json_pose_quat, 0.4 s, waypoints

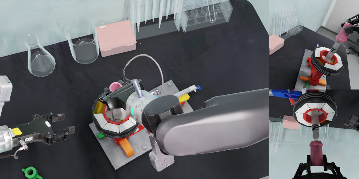R 466 42 317, 66 23 -72, -31 95 2, 28. L 464 178 190, 21 -87 -45, -85 -39 35, 46. Camera 93 86 1089, 42 -10 -90, -23 -97 0
{"right": {"position": [0.466, 0.042, 0.317], "rotation": [0.369, -0.141, 0.916, 0.069], "gripper": 0.028}, "left": {"position": [0.464, 0.178, 0.190], "rotation": [0.399, 0.760, -0.384, 0.340], "gripper": 0.046}}

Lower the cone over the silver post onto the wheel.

{"right": {"position": [0.467, 0.042, 0.311], "rotation": [0.369, -0.141, 0.916, 0.070], "gripper": 0.000}, "left": {"rotation": [0.398, 0.760, -0.384, 0.340], "gripper": 0.045}}
